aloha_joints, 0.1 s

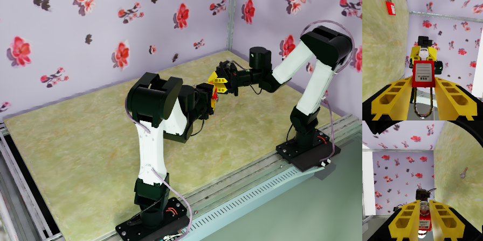R joints 13 79 20 53 -56 84, 277 -106 190, 38 93 -6, 0 -6 -100, 17. L joints -56 92 27 65 13 -95, 217 -63 193, 38 -92 -1, 10 3 100, 38. Camera -653 644 900, 67 -45 -59, -56 -83 0
[-0.970, 1.601, 0.473, 1.126, 0.229, -1.663, 0.41, 0.228, 1.374, 0.344, 0.930, -0.984, 1.463, 0.18]

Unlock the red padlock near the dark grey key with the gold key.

[-0.969, 1.600, 0.473, 1.116, 0.230, -1.665, 0.00, 0.245, 1.356, 0.326, 0.931, -0.977, 1.478, 0.01]
